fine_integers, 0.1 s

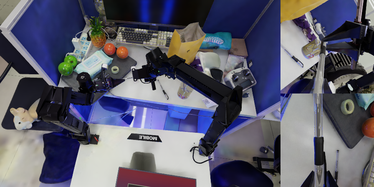R 315 32 185, 33 47 -82, 82 29 50, 13. L 276 138 175, 34 -94 0, -49 -18 86, 8. Camera -176 14 894, 47 3 -88, 9 -100 1
31504,3229,18475,16018,25033,9454,1349,27563,13839,17547,16095,-1582,6969,819

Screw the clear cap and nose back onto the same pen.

29886,5148,19126,15619,26021,10322,0,27504,13638,17716,15573,-6763,11571,0
